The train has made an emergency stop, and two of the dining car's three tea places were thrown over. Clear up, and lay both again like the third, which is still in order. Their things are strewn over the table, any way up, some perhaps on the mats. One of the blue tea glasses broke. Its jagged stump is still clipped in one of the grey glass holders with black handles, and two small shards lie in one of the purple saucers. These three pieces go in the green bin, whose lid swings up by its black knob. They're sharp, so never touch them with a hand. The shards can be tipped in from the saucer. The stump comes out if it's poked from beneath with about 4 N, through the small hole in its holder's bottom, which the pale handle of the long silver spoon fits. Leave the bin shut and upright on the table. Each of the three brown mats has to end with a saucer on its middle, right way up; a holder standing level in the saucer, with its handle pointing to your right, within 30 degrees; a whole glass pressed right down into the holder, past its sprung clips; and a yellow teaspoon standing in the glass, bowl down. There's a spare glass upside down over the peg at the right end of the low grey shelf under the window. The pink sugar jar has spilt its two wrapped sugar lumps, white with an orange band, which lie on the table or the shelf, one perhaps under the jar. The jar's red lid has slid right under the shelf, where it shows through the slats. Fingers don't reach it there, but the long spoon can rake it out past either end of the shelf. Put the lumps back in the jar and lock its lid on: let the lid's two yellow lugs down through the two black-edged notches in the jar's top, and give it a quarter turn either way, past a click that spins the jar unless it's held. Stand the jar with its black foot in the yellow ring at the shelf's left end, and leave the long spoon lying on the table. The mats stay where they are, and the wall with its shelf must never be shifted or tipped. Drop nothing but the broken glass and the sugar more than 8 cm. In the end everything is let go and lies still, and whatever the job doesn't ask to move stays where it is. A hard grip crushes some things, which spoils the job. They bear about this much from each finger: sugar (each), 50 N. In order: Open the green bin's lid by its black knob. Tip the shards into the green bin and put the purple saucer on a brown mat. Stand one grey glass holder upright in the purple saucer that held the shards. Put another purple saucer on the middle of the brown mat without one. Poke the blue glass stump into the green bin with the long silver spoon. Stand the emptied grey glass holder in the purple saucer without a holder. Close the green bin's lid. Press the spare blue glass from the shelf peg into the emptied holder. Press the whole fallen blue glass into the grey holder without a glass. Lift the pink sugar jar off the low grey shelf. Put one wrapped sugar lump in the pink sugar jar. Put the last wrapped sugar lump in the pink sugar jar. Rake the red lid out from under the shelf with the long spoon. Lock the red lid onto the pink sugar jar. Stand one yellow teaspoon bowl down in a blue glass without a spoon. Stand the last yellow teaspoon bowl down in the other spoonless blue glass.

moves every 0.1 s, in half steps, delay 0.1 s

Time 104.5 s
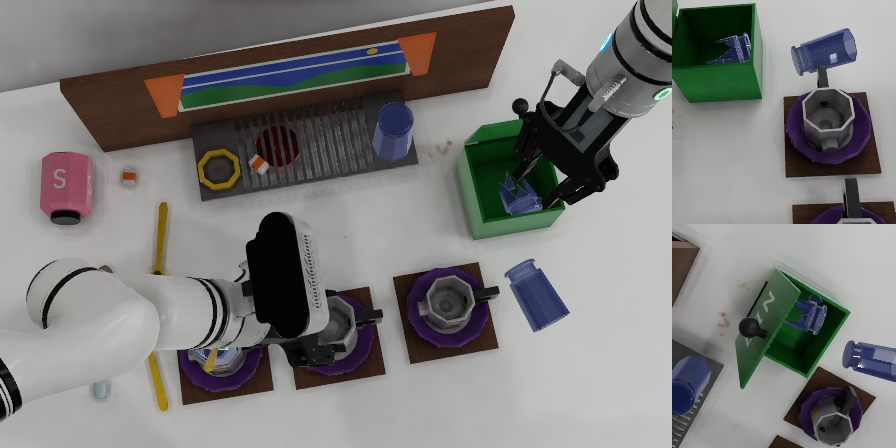C573 R544678313481597483572502430029e584593280 L498716287550586511517503402049e423619243

R509486569536428484500 L501506494
R504496574535426486500
R502506576535426488500
R502522565530436489500
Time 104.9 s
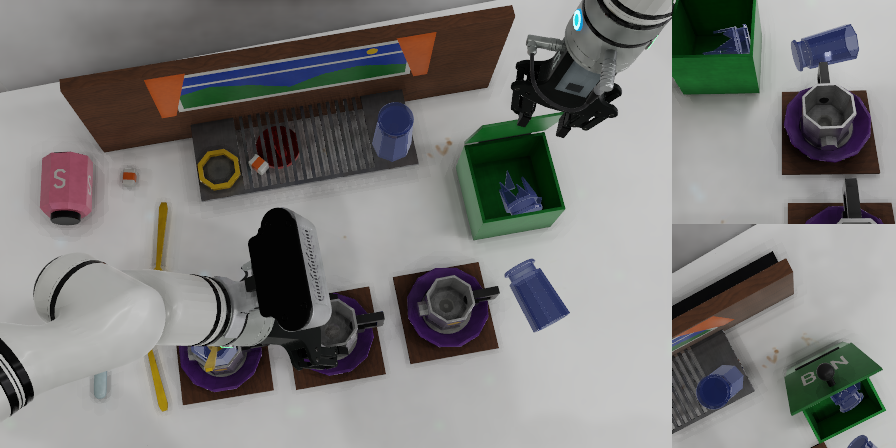C573 R546676328495600503598505480029e578589281 L499717287550586509518500402049e425620244

R502532555526448493500
R504538535517464495500
R501538518511478496500
R499524504505490497500
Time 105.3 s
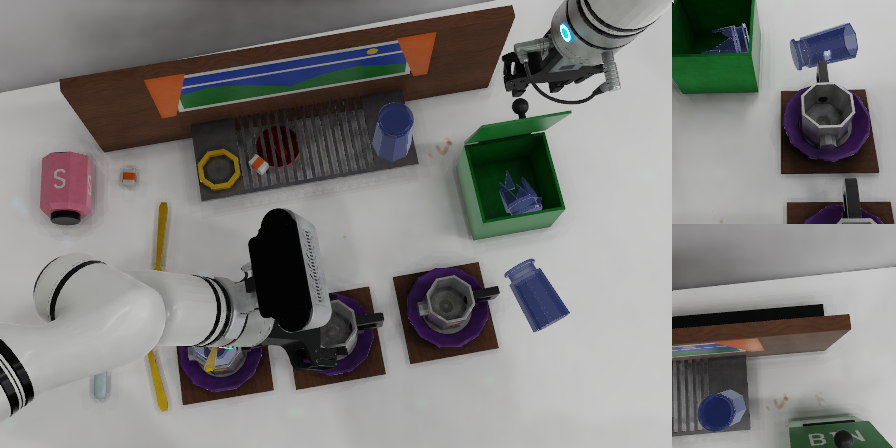C573 R546682338497598518599501514029e580591281 L499717287550586509518500402049e425620244

R500510498
hold
hold
L500504502506500501490
L499508504514500503490
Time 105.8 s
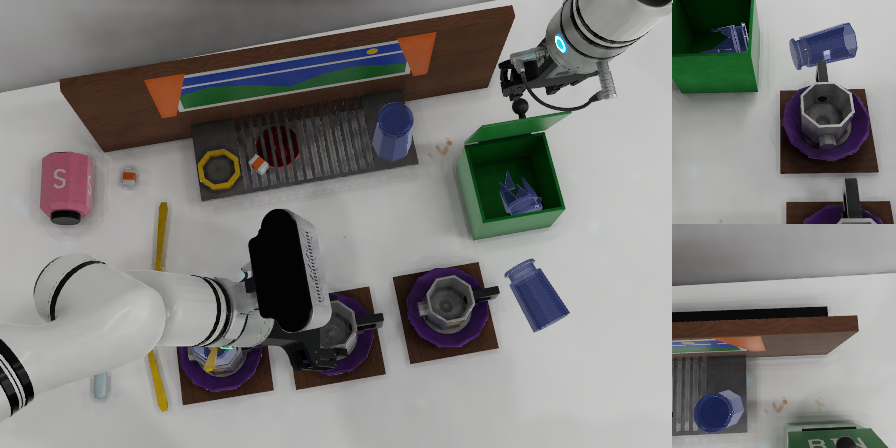C573 R546684338497598519599500517029e580593281 L499717286549586509518500402049e425620244

L501516504510500500490
L501524504
L502526502
L506520501
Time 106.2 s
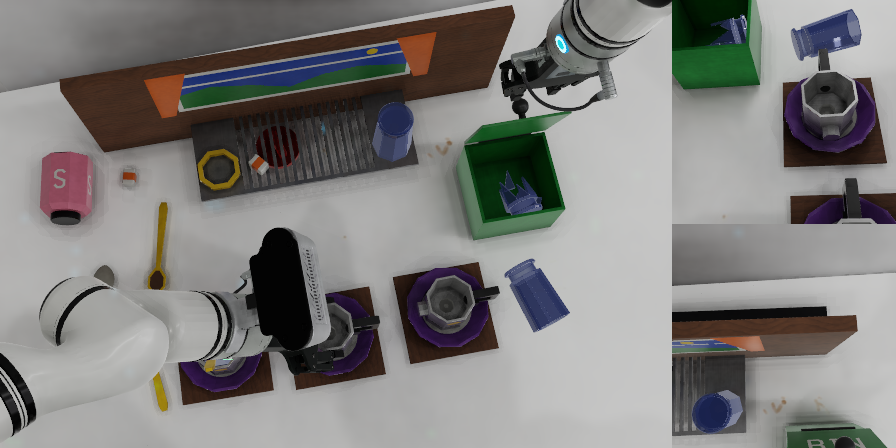C573 R546684338497598519599500517029e580593281 L498721287548586514517506402049e424622242

L506508503500498498514
L506502503500498500510
L502502500500500500509
L504500501
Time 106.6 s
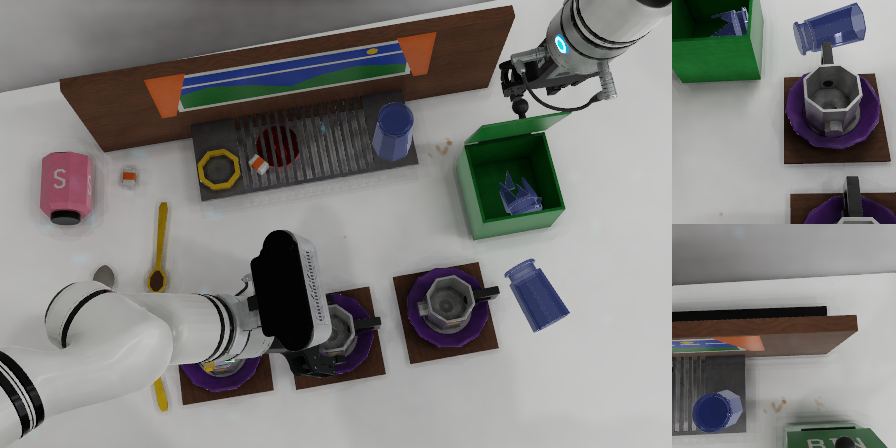C573 R546684338497598519599500517029e580593281 L498723287549586514518505402058e425624242

hold
hold
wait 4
R500512502 L498488500
R499526504 L494476497
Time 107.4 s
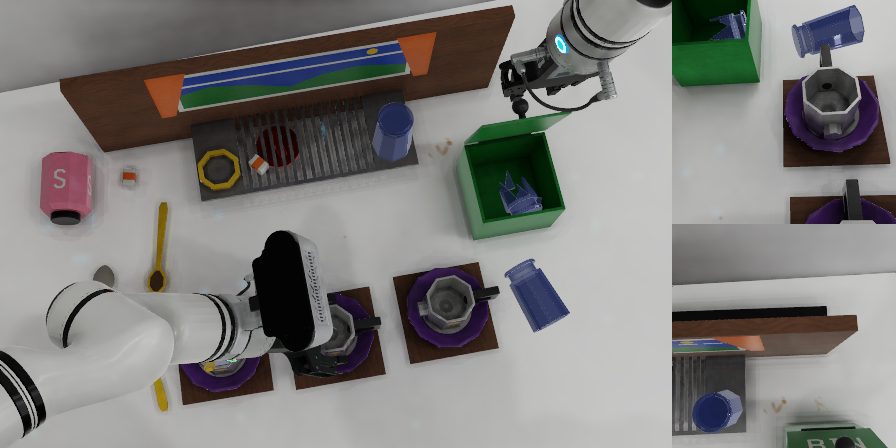C573 R546684338497598519598500517029e580593281 L499723287549586514518505402059e425624242

R499538504502500500500 L488464498
R499542504504500503500 L484458499
R500538502 L486464501
R500532502502500500500 L487472502
